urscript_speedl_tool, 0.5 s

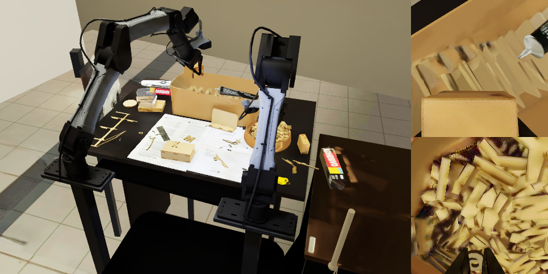R 222 655 971, 1 100 -3, 47 2 88, 12. L -40 545 1227, 35 89 29, 63 0 -77, 43. Camera 712, 0 57 82, 100 0 0

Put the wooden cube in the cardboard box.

speedl(in_tool([-0.003, 0.000, 0.020, 0.01, 0.01, -0.02]), a=5) # right
rq_move(233) # right
speedl(in_tool([-0.018, 0.001, 0.059, 0.00, 0.00, 0.00]), a=5) # left
rq_move(155) # left
